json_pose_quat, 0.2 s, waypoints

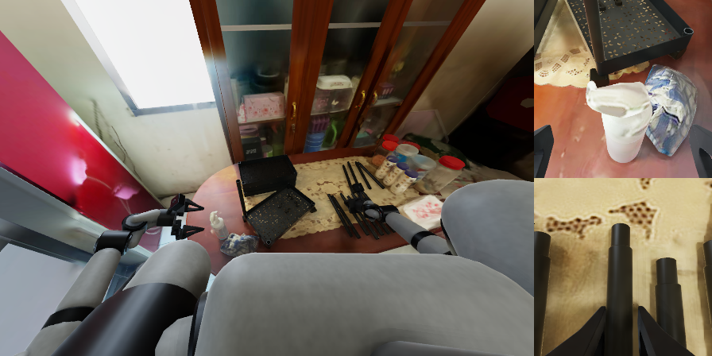R 540 -375 13, 69 13 -71, 19 -98 0, 20. L 351 317 173, 26 -83 -50, -95 -30 0, 89. Base. Camera 65 60 691, 70 1 -72, 1 -100 0
{"right": {"position": [0.540, -0.375, 0.013], "rotation": [0.038, -0.921, -0.086, -0.378], "gripper": 0.020}, "left": {"position": [0.351, 0.317, 0.173], "rotation": [0.297, 0.699, -0.511, 0.403], "gripper": 0.089}, "base": [0.000, 0.000, 0.000]}

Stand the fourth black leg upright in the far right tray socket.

{"right": {"position": [0.541, -0.376, 0.013], "rotation": [0.038, -0.921, -0.085, -0.379], "gripper": 0.011}, "left": {"position": [0.351, 0.316, 0.173], "rotation": [0.296, 0.698, -0.512, 0.403]}}
